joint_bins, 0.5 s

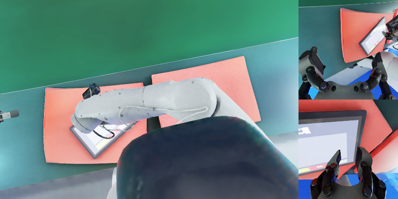R joints -175 117 147 -62 25 57 65, 310 121 50, 13 -24 -96, 51 -82 27, 38. L joints 100 17 -72 -81 -41 -36 -51, 349 489 181, 22 -49 -84, -13 -87 47, 119. Camera 188 27 958, 15 -3 -99, -19 -98 0

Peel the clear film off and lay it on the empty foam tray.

129 82 144 94 163 98 84 87 128 128 128 128 128 128 128 255
